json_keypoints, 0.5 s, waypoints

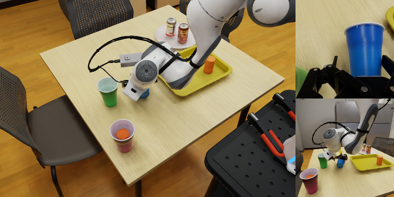R 647 235 53, 57 -28 -77, -46 -89 -1, 88. Camera 2 669 836, 53 -40 -75, -61 -79 -1
{"arm": {"points": [578.7, 269.4, 145.6, 671.1, 283.1, 53.0, 622.0, 187.3, 52.4]}}

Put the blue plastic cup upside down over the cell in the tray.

{"arm": {"points": [567.9, 267.8, 158.9, 665.3, 276.0, 70.8, 614.5, 181.2, 71.6]}}
